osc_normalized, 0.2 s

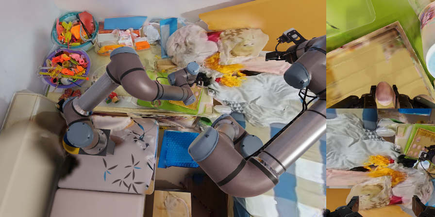R 376 -474 598, 46 4 -89, -3 100 3, 88. L 452 -134 59, 1 0 -100, 79 -61 0, 29. Camera -154 8 1295, 34 2 -94, 7 -100 1

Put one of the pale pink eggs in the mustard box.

[0.000, 0.000, 0.000, 0.000, 0.000, 0.000, -1.00, 0.001, 0.000, 0.089, 0.000, 0.000, 0.000, -0.19]
